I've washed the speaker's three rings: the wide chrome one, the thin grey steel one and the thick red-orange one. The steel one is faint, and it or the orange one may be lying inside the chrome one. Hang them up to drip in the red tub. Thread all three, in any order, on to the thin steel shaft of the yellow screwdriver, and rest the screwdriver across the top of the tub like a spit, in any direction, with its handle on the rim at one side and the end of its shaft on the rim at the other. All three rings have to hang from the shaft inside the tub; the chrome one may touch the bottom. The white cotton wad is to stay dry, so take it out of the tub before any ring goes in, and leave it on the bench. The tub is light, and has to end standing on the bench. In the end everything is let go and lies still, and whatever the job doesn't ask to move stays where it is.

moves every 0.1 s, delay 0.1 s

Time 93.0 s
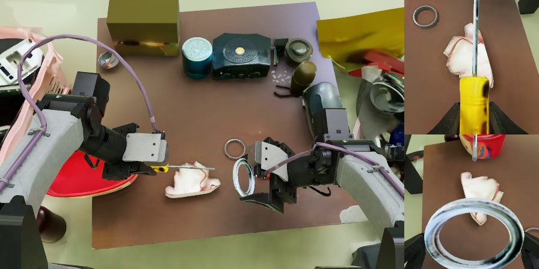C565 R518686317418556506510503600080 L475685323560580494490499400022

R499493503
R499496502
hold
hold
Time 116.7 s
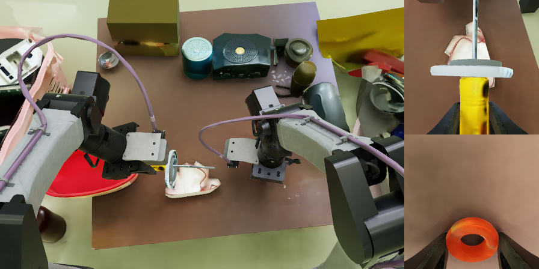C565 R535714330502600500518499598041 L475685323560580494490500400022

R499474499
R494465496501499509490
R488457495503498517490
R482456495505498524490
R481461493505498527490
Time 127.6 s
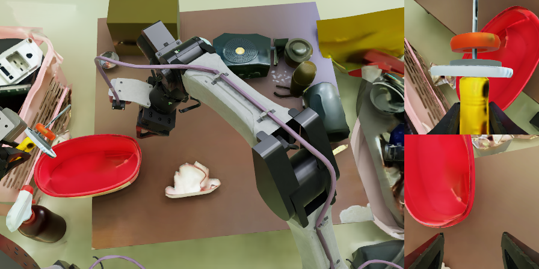C565 R465687345450586489503515599049 L413670324541581543573499432022

R482508501 L493497503502486499490
R484507500 L493496503502488500490
R486506501 L494497503502489500490
R486505502 L494498502501490500490
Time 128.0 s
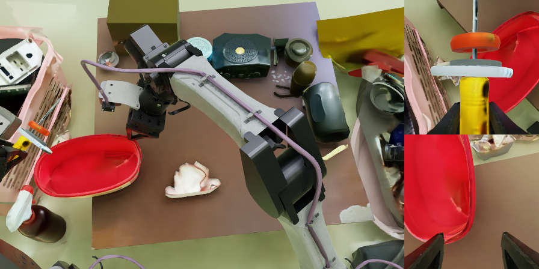C565 R460689345451586488505516599049 L411670325536580548582498442022

R486506502 L494498501501490501490
R487506501 L494498501501491501490
R487506501 L493498501502491501490
R488506501 L493498501502492502490
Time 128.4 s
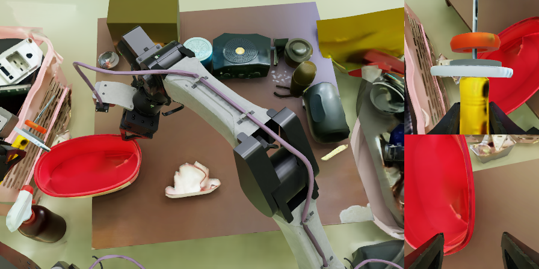C565 R457690345451586489505516599049 L411670325532580550586497450022

R490504501 L494498500502494502490
R493504501 L496498500501496502490
R495503501 L496498500501497502490
R495503501 L497498500
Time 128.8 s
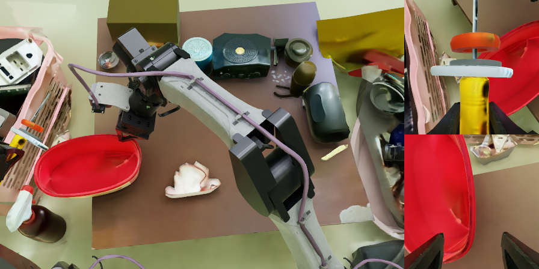C565 R456690345451586488505516599049 L410670325530580552589497454022

R495502501 L497498500
R496503501 L498498500
R497503500
R498502499
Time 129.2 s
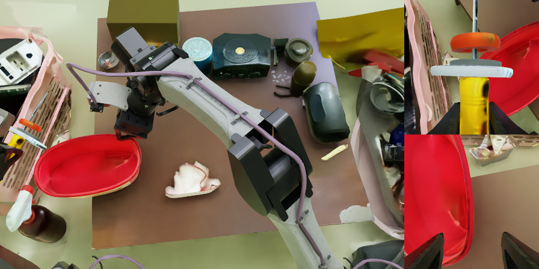C565 R455691345451586489505516599049 L409670325528580553589498455022

hold
hold
hold
hold
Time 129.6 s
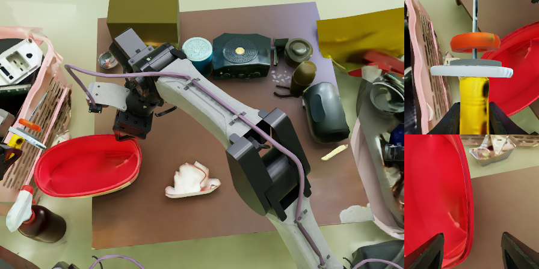C565 R454691345451586489505515599049 L409670325527580553590499456022

hold
R496508498500500500487
R493514497500500500487
R491519496500501499493
R491522495
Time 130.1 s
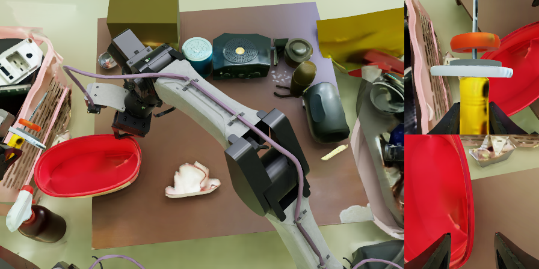C565 R452692345451586489505515599036 L409670325527580553590499456022

R494520496
R496517498
R498515499
R498514499
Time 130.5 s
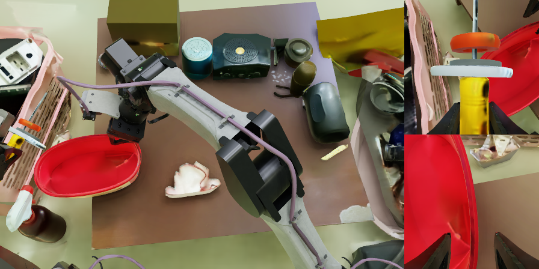C565 R450696344451587490506515599036 L409670325527580553590499456022

R498515498
R497516497
R498515497
R500512497
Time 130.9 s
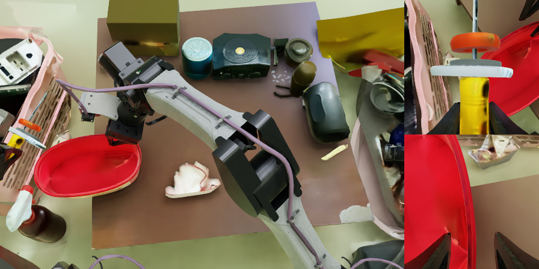C565 R449698344451587490506515599036 L409670325527580553590499456022

R501509497
R502508498
R503507498
R503507497
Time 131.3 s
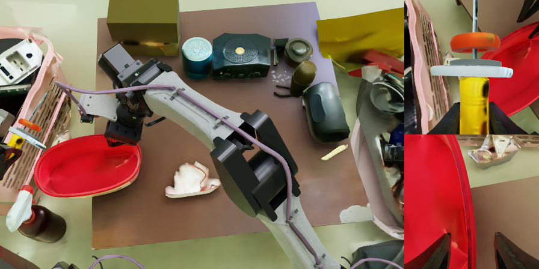C565 R448699344451587490506515599036 L409670325527580553590499456022

R502507497
R501503499
hold
hold
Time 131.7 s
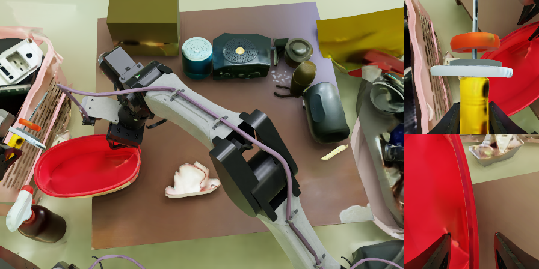C565 R449701343452587489506516599036 L409670325527580553590499456022

hold
R500500500500500501464
R500500500500500501464
R500500500500500500485
hold
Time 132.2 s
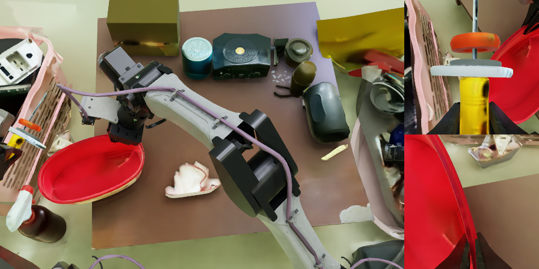C565 R449701343451587490506515599003 L409670325527580553590499456022

R502500499
hold
R510499503500498500497
R518498507500497500497
R526498511500495500497
R534497514500494499497
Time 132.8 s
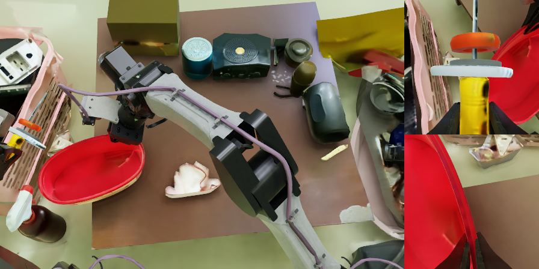C565 R450701344450586488504515599003 L409670325527580553590499456022

R538498519500492499497
R537497521500491498497
R533497523500490498497
R525497520500489500497
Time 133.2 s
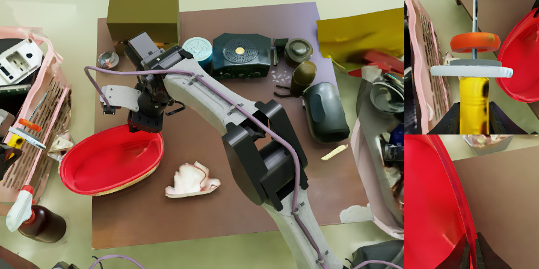C565 R459701351452587487500515599003 L409670325527580553590499456022

R517497511499490500497
R515497505498491501497
R514498503498493501497
R512498503498494501497
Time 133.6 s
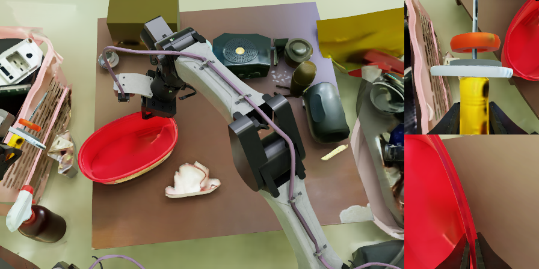C565 R465701358454587484493514599003 L409670325527580553590499456022

R510498502498495501497
R510498504497496501497
R510499503497497501497
R510499503497497501497
